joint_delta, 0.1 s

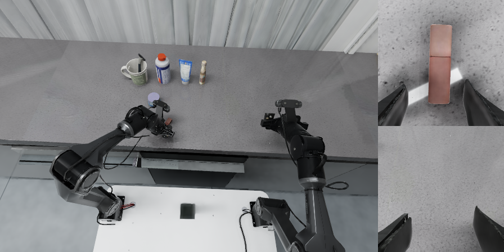R joints -7 52 -51 3 41 1, 283 -303 177, 79 -2 -62, -3 -100 0, 59. L joints -33 88 -61 1 47 -9, 295 120 21, 30 -13 -95, -43 -90 -2, 51. Camera -109 8 795, 48 0 -88, 3 -100 2

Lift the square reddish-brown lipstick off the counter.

R500500500500500500501 L502519515516482505501
